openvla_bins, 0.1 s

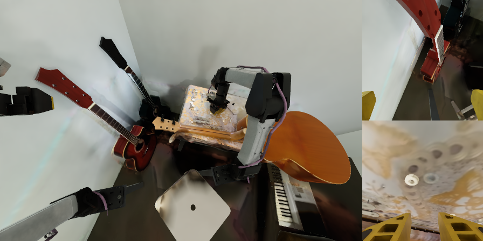R 226 -47 648, 2 75 67, 92 -27 28, 26. L -416 -38 271, -17 1 99, 98 -11 17, 94. Camera 567, 9 -46 -88

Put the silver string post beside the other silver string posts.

136 129 128 128 130 131 70 128 128 128 128 128 128 255
